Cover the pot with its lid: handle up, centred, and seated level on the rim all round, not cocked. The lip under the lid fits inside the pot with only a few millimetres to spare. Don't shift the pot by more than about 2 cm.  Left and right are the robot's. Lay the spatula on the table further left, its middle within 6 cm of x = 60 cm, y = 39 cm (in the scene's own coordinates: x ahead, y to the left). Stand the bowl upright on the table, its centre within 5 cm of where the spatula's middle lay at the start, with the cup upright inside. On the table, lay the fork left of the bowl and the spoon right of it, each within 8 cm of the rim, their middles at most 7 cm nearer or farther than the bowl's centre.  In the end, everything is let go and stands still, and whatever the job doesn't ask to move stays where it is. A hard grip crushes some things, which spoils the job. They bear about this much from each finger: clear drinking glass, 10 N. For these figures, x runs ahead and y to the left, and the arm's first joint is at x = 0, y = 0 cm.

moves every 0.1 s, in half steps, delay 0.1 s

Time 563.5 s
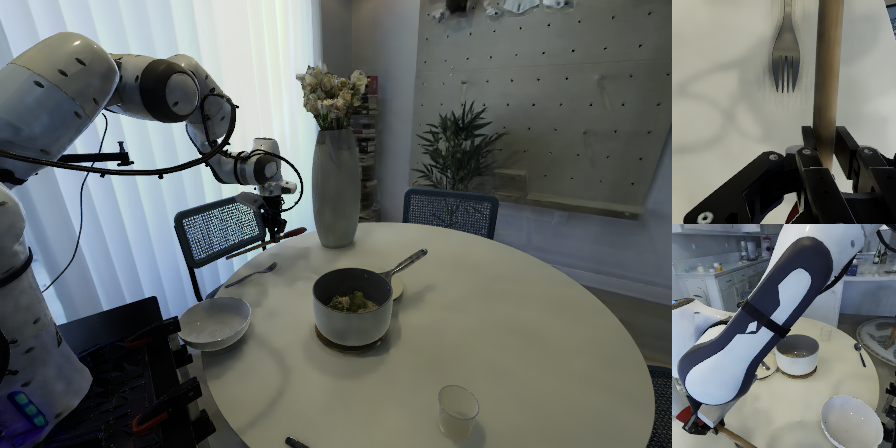C523 R439625515499600500433499574017e407500415

R528594549499512498490
R525578534499510498490
R521560524499510498490
R519550519499510498490
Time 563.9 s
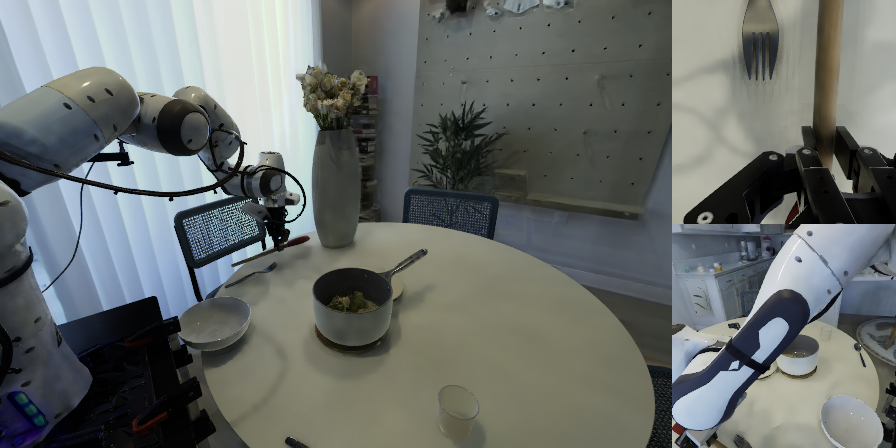C523 R441635519499600500434499575017e408513419

R517542513499508498490
R514538510499508496490
R513532508499508496490
R513526506499508496490
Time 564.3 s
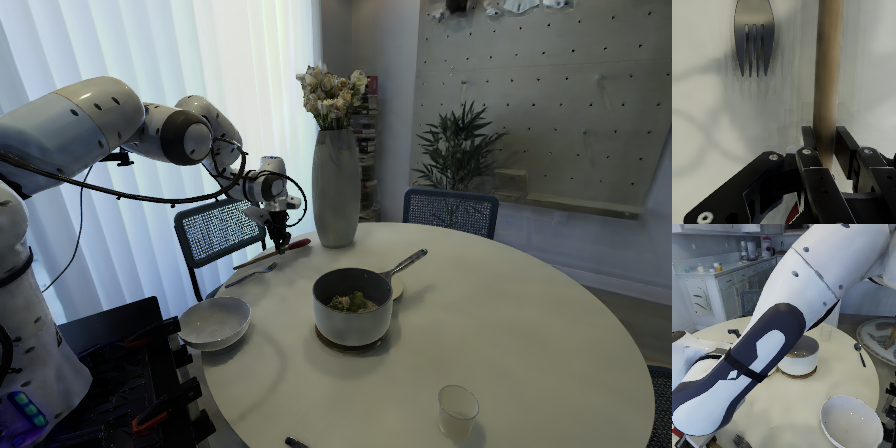C523 R441638520499600500434499576017e408517420

R515522505499508498490
R515522505499508498490
R515520505499506498516
R511512507499504498515
